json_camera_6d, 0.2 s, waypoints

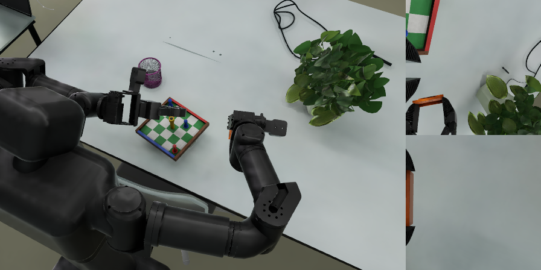R 119 -11 1313, -4 10 99, -11 99 -10, 60. L -71 -76 1264, 82 3 57, 56 18 -81, 17. Camera 1236, 0 -51 -86
{"right": {"position": [0.119, -0.011, 1.313], "rotation": [0.993, 0.114, 0.031, -0.110, 0.988, -0.105], "gripper": 0.060}, "left": {"position": [-0.071, -0.076, 1.264], "rotation": [0.131, -0.982, -0.134, 0.559, 0.185, -0.808], "gripper": 0.017}}

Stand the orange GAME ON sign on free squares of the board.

{"right": {"position": [0.086, -0.022, 1.305], "rotation": [0.980, 0.175, 0.096, -0.170, 0.983, -0.063], "gripper": 0.049}, "left": {"position": [-0.049, -0.057, 1.266], "rotation": [0.070, -0.988, -0.140, 0.521, 0.156, -0.839], "gripper": 0.018}}
